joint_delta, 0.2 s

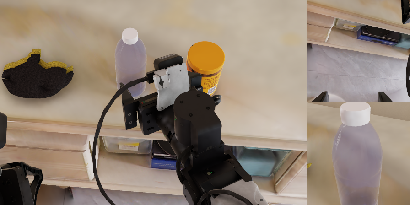R joints 24 83 51 19 0 1, 423 -33 139, 89 39 -23, 40 -92 -2, 97. L joints -22 59 90 -81 0 -28, 205 138 234, 60 -24 -76, 1 -95 30, 37. Camera 13 -14 751, 51 -4 -86, -1 -100 4

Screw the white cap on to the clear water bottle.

done
